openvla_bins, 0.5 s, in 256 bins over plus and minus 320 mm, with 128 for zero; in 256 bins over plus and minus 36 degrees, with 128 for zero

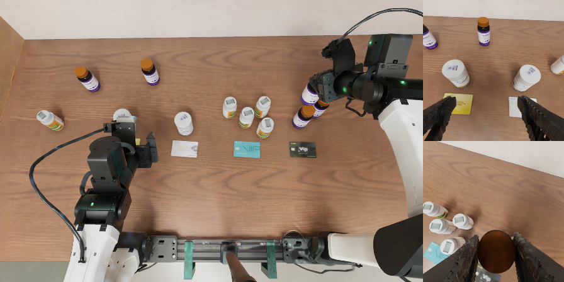R 285 -164 645, -23 -34 91, 94 -34 11, 39. L -198 -11 658, 2 -58 82, 100 0 -2, 70. Camera 788, -2 -33 -94

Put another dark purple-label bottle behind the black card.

152 148 134 127 126 124 0 128 128 128 128 128 128 189
